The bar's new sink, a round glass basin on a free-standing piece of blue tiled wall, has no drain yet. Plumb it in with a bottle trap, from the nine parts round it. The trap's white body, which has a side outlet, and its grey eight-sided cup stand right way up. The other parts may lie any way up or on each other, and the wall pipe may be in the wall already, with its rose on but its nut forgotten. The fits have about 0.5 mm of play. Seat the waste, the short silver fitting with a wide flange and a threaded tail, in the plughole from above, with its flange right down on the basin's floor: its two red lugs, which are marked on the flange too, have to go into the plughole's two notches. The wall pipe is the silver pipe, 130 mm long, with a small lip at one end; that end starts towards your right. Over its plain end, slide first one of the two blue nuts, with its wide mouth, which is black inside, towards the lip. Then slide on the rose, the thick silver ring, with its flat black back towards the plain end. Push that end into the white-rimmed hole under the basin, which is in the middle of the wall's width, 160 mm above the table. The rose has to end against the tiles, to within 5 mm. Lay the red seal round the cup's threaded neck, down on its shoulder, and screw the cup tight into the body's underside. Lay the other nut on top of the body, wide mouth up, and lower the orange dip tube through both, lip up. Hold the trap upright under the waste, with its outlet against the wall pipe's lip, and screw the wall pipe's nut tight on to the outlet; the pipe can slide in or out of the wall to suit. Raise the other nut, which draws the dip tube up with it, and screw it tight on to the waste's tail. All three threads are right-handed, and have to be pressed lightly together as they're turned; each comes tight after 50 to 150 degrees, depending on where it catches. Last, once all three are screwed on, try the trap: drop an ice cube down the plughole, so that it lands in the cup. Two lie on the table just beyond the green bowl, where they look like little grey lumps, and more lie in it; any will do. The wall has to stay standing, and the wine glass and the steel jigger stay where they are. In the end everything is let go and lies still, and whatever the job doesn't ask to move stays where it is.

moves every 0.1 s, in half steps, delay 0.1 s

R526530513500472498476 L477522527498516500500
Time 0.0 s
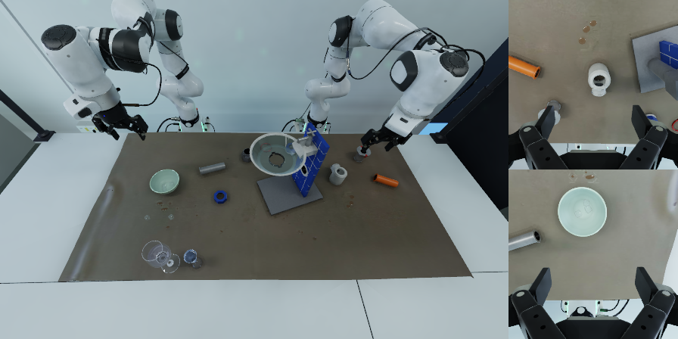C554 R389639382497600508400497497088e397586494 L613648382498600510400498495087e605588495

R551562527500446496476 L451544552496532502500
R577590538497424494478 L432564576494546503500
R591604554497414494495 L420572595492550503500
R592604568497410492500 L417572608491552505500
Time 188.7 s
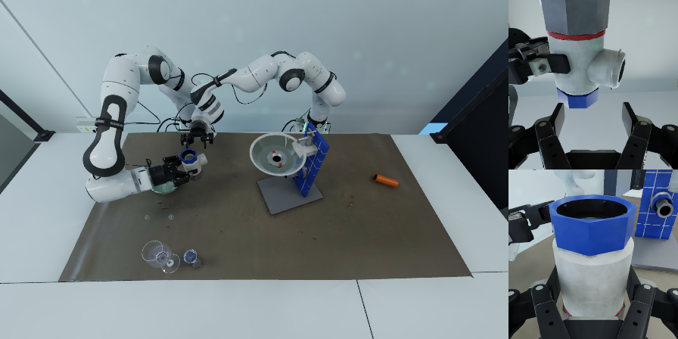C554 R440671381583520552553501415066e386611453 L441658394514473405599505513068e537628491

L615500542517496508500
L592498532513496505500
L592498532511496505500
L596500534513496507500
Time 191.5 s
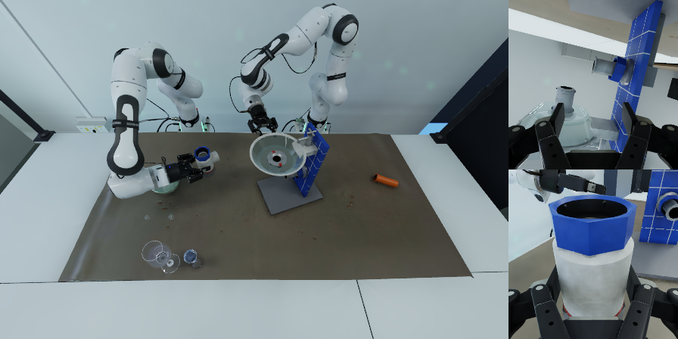C554 R451676389584517552553501415066e390607457 L518670420535520409590520539068e588587512

R532512531496504504490 L598506535515492510500
R527510525496504504490 L579500527511496509500
R527512527496504502490 L585500525511496509500
R529512527494506503490 L591504524513494509500
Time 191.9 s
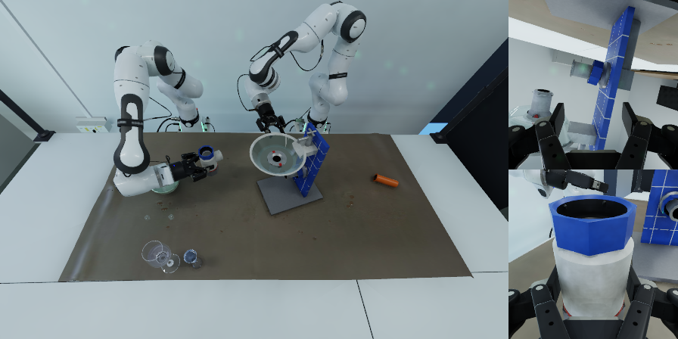C554 R455677392584517552553502415066e391605458 L529671424538526411587521544068e597586517

R532514531494506505490 L603508525515492508500
R534514532494506505490 L610510516517492508500
R534514536496504504490 L614512508517490506500
R534512536496504504490 L613512502517490506500
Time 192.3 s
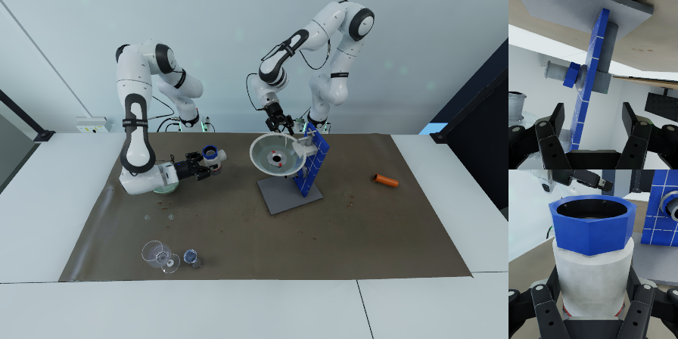C554 R458679394584517551551501414066e392604460 L541674426542533415584523550068e606586522

R532514535494504505490 L610514494517490504500
R532514533494504505490 L608516490517490504500
R532514533494504505490 L607516486517490504500
R525508527494504505490 L580510491515494504500
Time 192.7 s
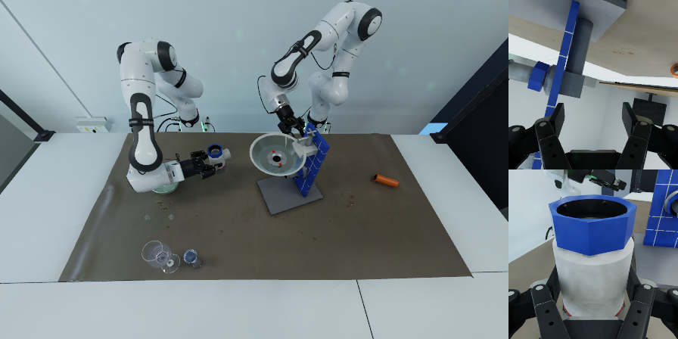C554 R463681397585517551551501414066e394603461 L556677424547539421579522557068e614587526

R525510527494504505490 L578510491515496504500
R525510529494504505490 L579510489515496504500
R528512531494506505490 L593514486515494504500
R523510528494504505490 L573508488512496503500
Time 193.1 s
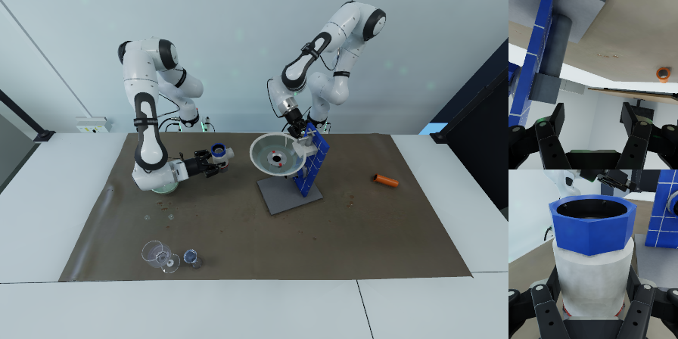C554 R466682400585517550551501414066e395602462 L568679422551545426574521564068e619588529

R523508528494504505490 L575508486510496503500
R523508528494504505490 L579506483510498503500
R527510529494504505490 L590510480510496503500
R521508526494504505490 L571506484510500501500
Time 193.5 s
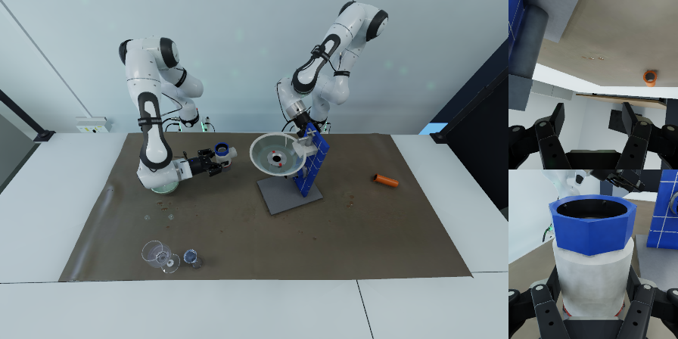C554 R469683402585516550550501413066e396601463 L579682419554550432569519569068e622589531

R521508526494504505490 L573506486510498503500
R521508526494504505490 L577506483510498503500
R523510528494504505490 L588510480510496503500
R519508524494504505490 L569508486508500503500
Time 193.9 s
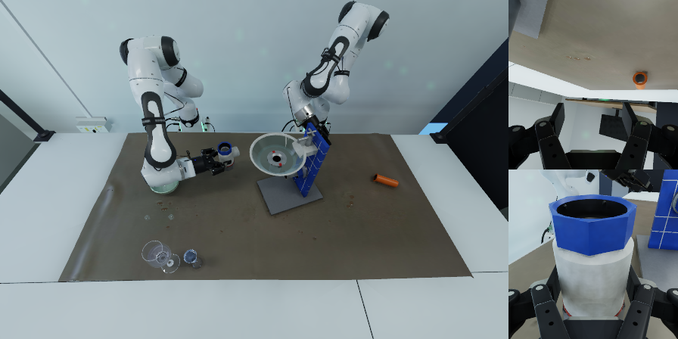C554 R472685404586516549549502413066e397600464 L589685416557554438565517574068e624590533

R519508524494504505490 L571508486508498501500
R519506524492504505490 L575508486508496499500
R519508524492504505490 L586510480510494499500
R515506523492502505490 L567508485508498499500e517506508
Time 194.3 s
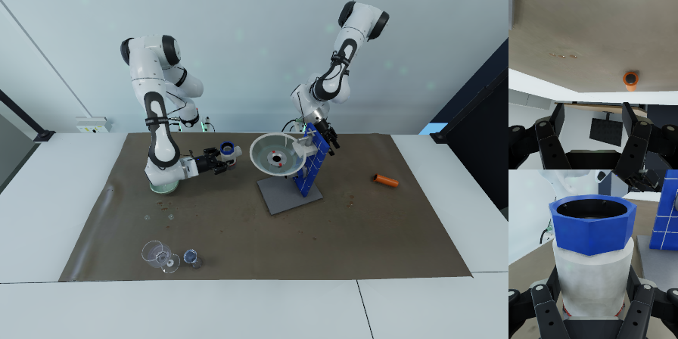C554 R474686406586516548549502413066e397600465 L600687413560557443560515579068e625590534

R514504521494502505490 L570512482508496499500
R514504521494502505490 L574512478510496499500
R514506521494504505490 L585516472510494499500
R512504519494504505490 L566512475510496497500
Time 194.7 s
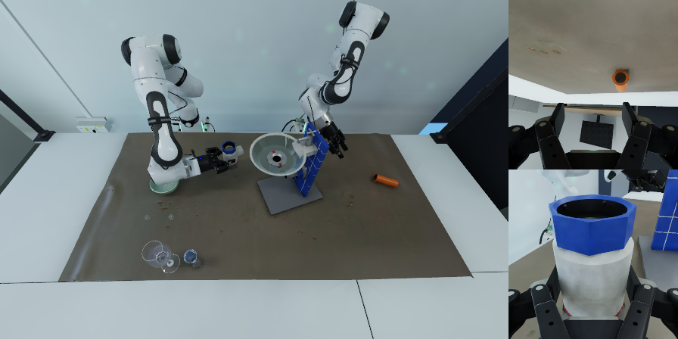C554 R476686407586516549549502413066e398599465 L611689412562559449555514582068e626590534

R510504517494502505490 L569514470510494497500
R510502517492502505490 L573514466511494495500
R510502515492502505490 L586520460511492495500
R508502515492502505490 L569516466511496495500
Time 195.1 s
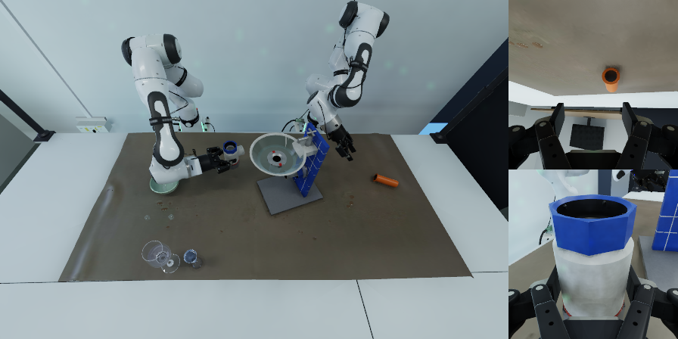C554 R477687408586516548549502413066e398599466 L622691410565561455550512586068e625590533

R506502513494502505490 L572518464511494495500
R506502513494504505490 L576518463511494495500
R503502512494504505490 L588520460511492495500
R503502512494502505490 L571516466509494495500
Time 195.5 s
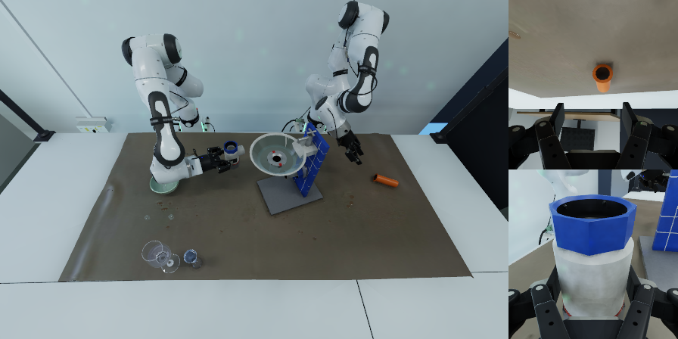C554 R478687408586516548548502413066e399599466 L632694407567563461544508590068e623589528

R503498512494502505490 L574518464511494495500
R501498510 L570518464511494495500
R500498504 L570518464512494497500
L567518466512496497500
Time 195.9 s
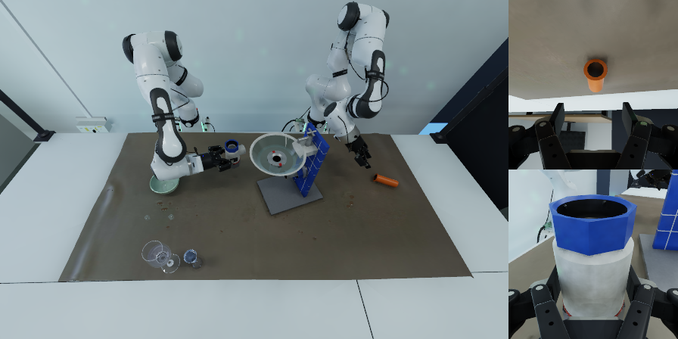C554 R478687410586519547548501412066e399597468 L642696404569564468538505592068e620587522

R498502496 L553524472510498497500
R498504496 L540528477508502497500
R498504496 L528528481506504495500
L522524481506504495500
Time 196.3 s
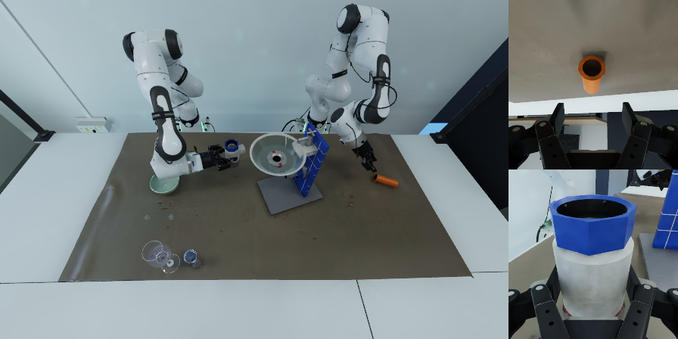C554 R478687410586520546547500412066e399597470 L649700402570566472535503594068e617587516

L520520482504504496500
L520518482502504496500
L520518482
L522518481
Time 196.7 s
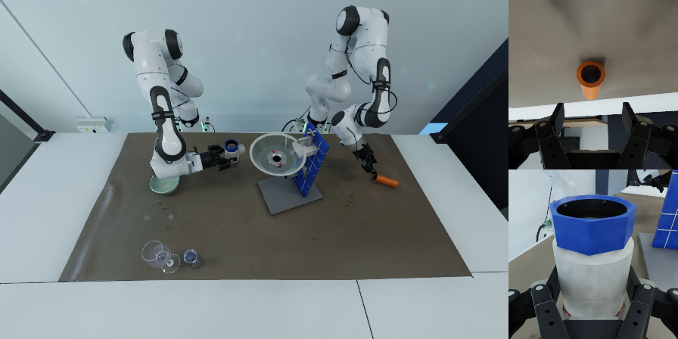C554 R478687410586520546547500412066e399597470 L650703402570566473535501594068e615586512

L518514484
L516508484
L512504485
L510500485
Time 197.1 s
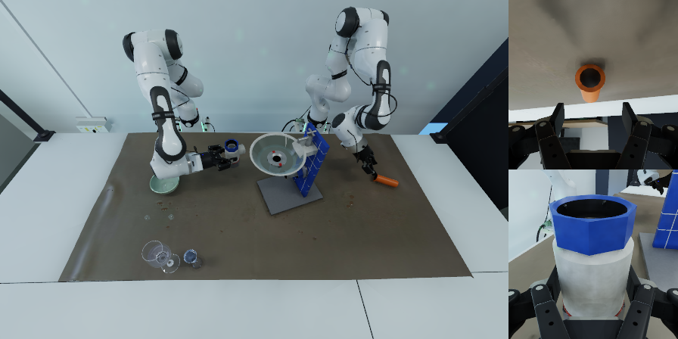C554 R478687410586520546547500412066e399597469 L652705401570566473535500594068e614586510

L511500487
R502498496 L511500487
R502496496 L509502489
R500496496 L507502493
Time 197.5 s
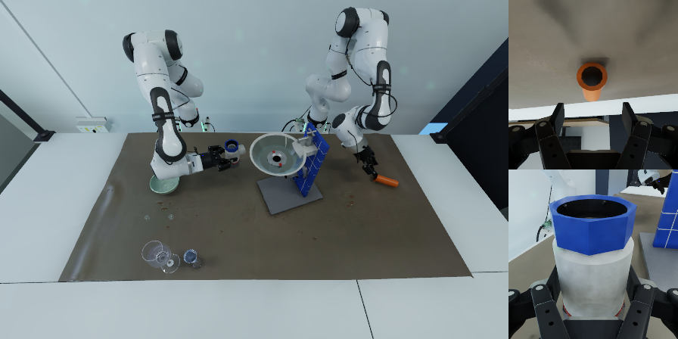C554 R478688410586520546547501412066e399597469 L652704400571565472536501593068e614586509

L504502496
hold
hold
hold
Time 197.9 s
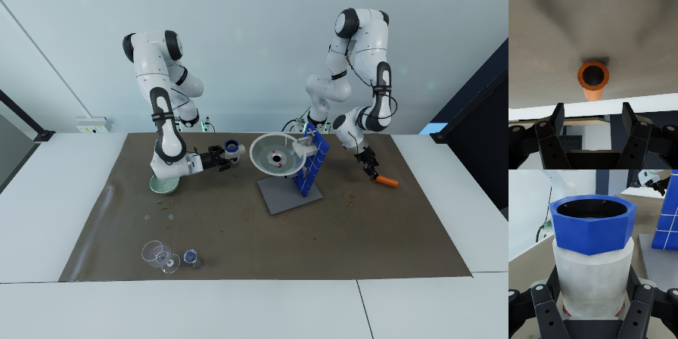C554 R478687410586519547547500412066e399597469 L653705399571564472536500593068e613587508

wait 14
L504516498
L509534495
L517548494
L522556496
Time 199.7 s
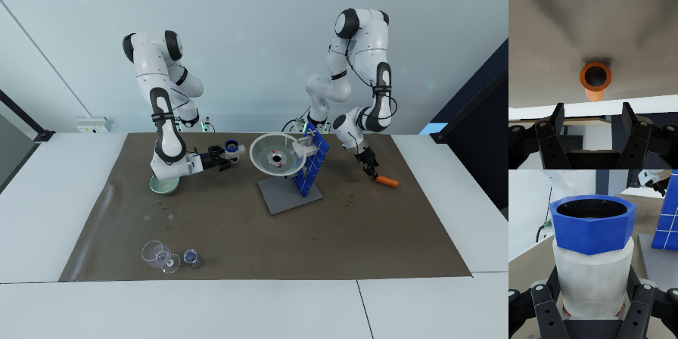C554 R478687410586519547547500412066e399597469 L653706399570565471537502593068e613587507

L521556494
L517542492
L517534488
L519528488
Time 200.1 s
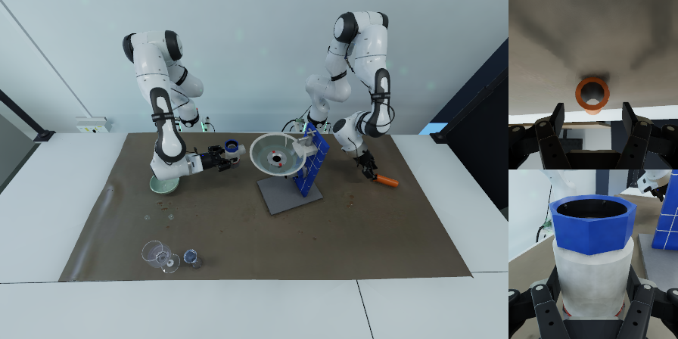C554 R478687410586519547547500412066e399597469 L655712399570565471537502593068e611587501

L519528488
L519528490
L519528492
L521530492
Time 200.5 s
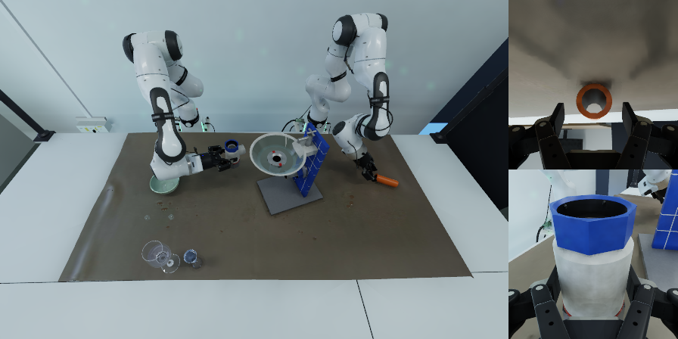C554 R478687410586519547547500412066e399597469 L655715398570565471537502593068e609588498

L519524492
L517520492
L515514492
L513512494
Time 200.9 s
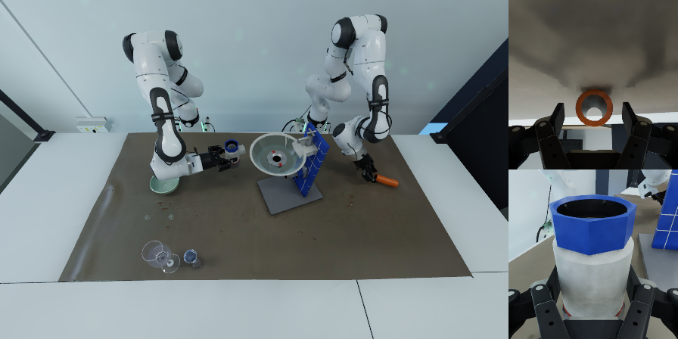C554 R478687410586519546547500412066e399597469 L656717398570565471537501593068e608588495

L513510494
L512512497
L512510497
L508508497
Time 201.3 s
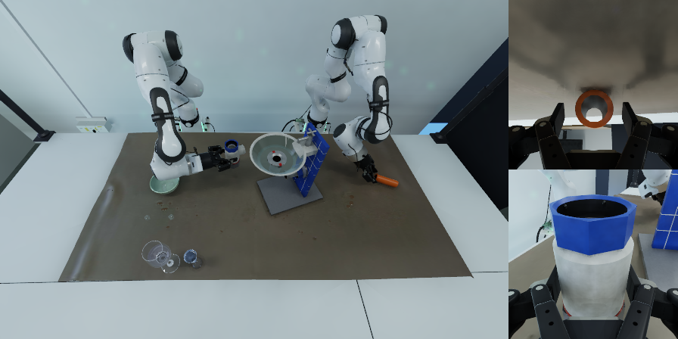C554 R478687410586519546547500412066e399597469 L657717398571565471537501593068e607589494

L504506496
L500502496
hold
L496498500
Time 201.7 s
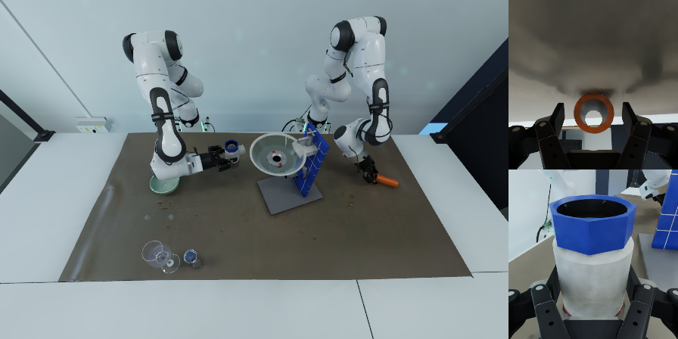C554 R478687410586519547547501412066e399597469 L658718397571565472536500593068e606589492

L496496500
L496496502
L498496502
L498496504
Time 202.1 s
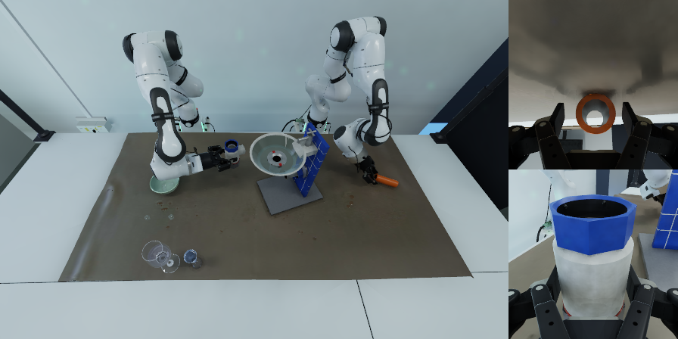C554 R478687410586519547547501412066e399597469 L658718397571565472537500593068e606589492

L500496504
L500496504
L500496504
L498496502
L498496502
L498496502
L498496502
L498496504
L498496504
L498498504
L500500504
L501500506500500500460
L501502506500500500460
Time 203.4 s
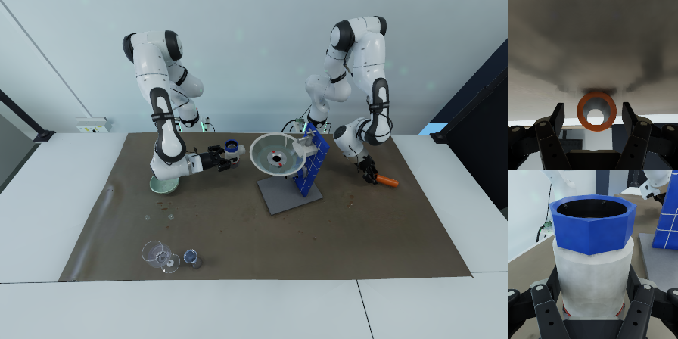C554 R478687410586519547547501412066e399597469 L658718397571565472537501593068e606589492

L500500504500500500460
L500500502500500500460
L500500500500500500460
L502500500500500500460
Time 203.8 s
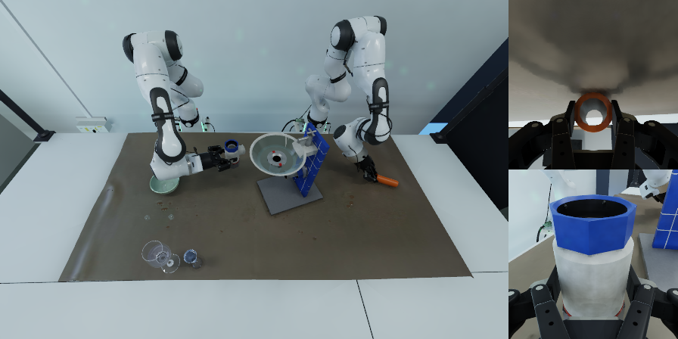C554 R478687410586519547547501412066e399597469 L658718397571565472537501593044e606589493

L502500500500500500460
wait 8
L498472498
L498442498
L473424507499500506490
L443418516500498514490
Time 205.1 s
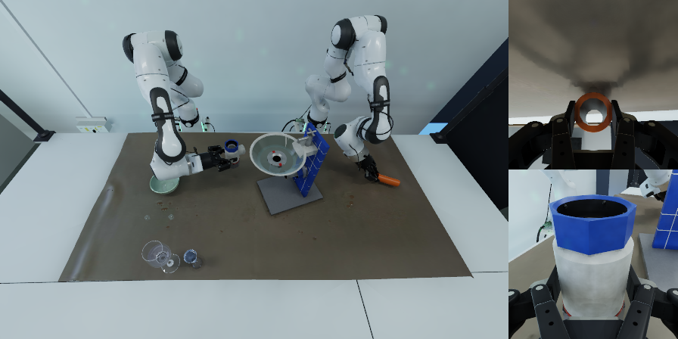C554 R478687410586519547547501412066e399597469 L658715397571564471536502593044e608588496

L417432531500498522490
L402448539501498524490
L396462542501498526490
L394470542501496526490
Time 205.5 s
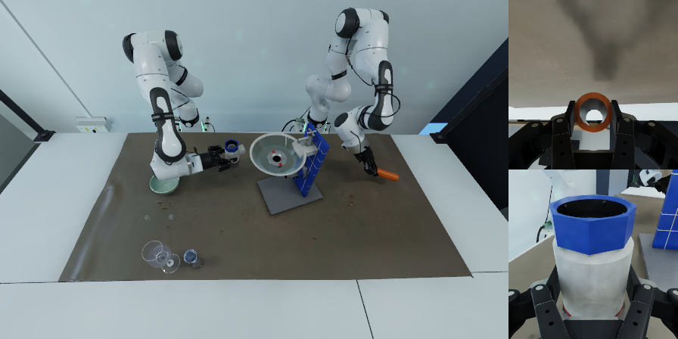C554 R478687410586519547547501412066e399597469 L649704398566569470534508594044e614587510

L394472540501496526490
L396472538503496526490
L396472538503498526490
L396472538503498526490
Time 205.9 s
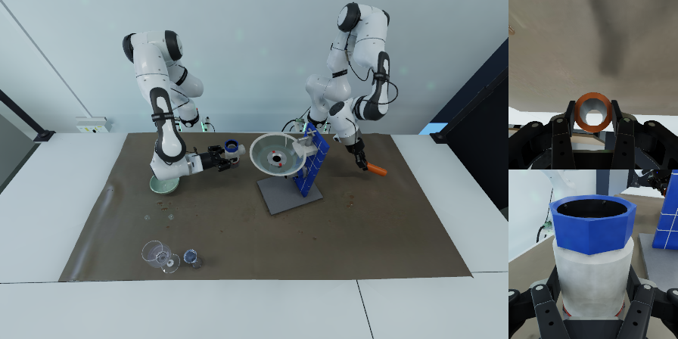C554 R478687410586519547547501412066e399597469 L635699403559575470530514594044e620587521

L396472538501498526490
L396470538501498526490
L396470538501498528490
L396470538501498528490
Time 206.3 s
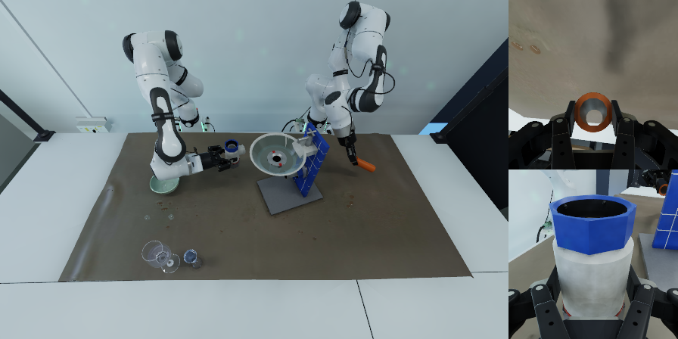C554 R478687410586519547547501412066e399597469 L622694407551581470526519595044e624589528

L394472538503498528490e526514535
L394472538503496528490e523514528
L394472538503496526490
L394472538503496526490
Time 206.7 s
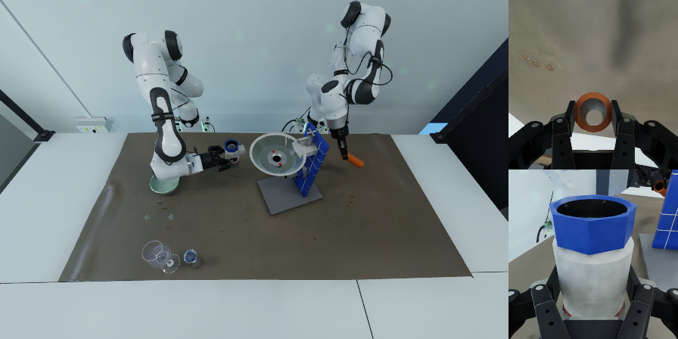C554 R478687410586519547547501412066e399597469 L608689411541586470521524595044e628591533

L391472536503494528490
L391470534503494528490
L391466534503492528490
L389464532503492528490
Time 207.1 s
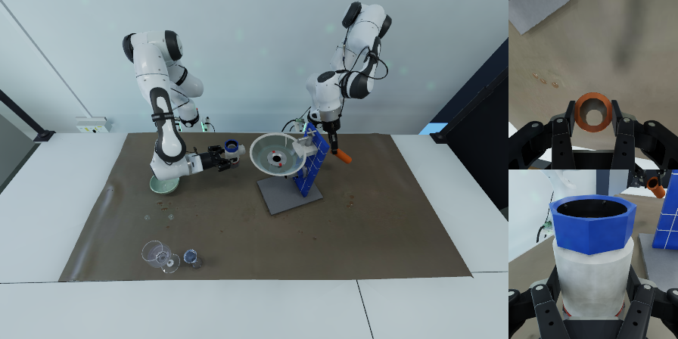C554 R478687410586519547547501412066e399597469 L595685415531590470516526595044e631593536

L389464532503492528490
L389464532503492528490
L389464532503494528490
L389464534503494528490
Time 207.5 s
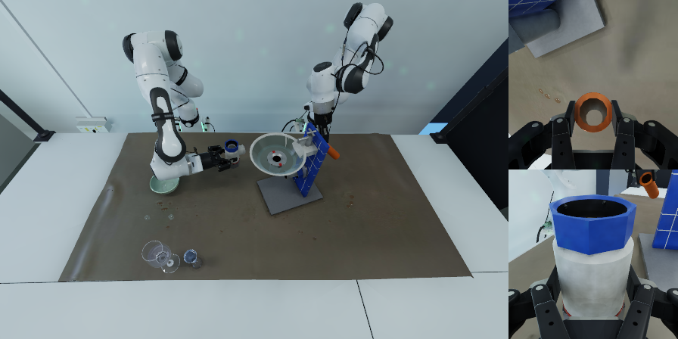C554 R478687410586519547547501412066e399597469 L581680419521593470509529595044e633594536

L387464535503494528490
L387464535505492528490
L387462535505492528490
L385462535505492528490
